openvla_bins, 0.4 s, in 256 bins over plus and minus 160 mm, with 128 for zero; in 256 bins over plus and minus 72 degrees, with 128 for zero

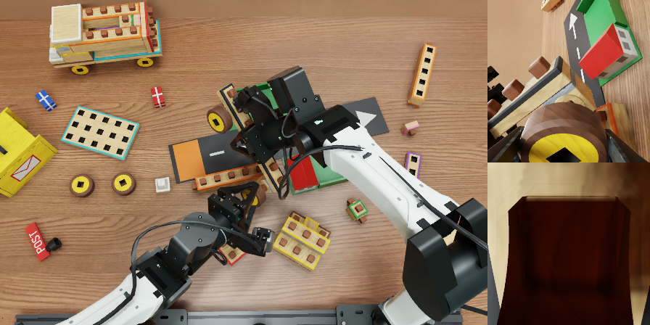R -7 -41 806, -66 10 74, 60 -52 61, 27. L 16 65 787, 63 -53 57, -2 72 69, 51. Camera 899, 0 -34 -94

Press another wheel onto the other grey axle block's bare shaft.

128 128 128 128 128 128 0 130 128 128 128 128 128 30
